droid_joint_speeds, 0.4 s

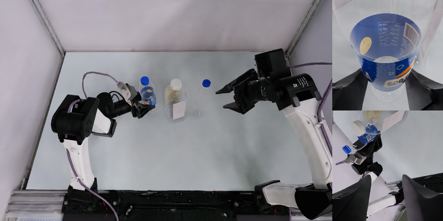R joints 17 74 89 -69 -12 74, 263 -151 311, 50 37 -78, -62 -47 -62, 48. L joints -8 119 39 79 55 2, 398 107 90, 45 -89 0, -89 -45 -3, 49. Camera -175 16 959, 52 2 -86, 1 -100 -2

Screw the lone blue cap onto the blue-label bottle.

[-0.01, -0.01, -0.02, 0.01, 0.01, 0.00, 0.47, 0.00, 0.06, 0.01, 0.05, 0.00, 0.00, 0.90]
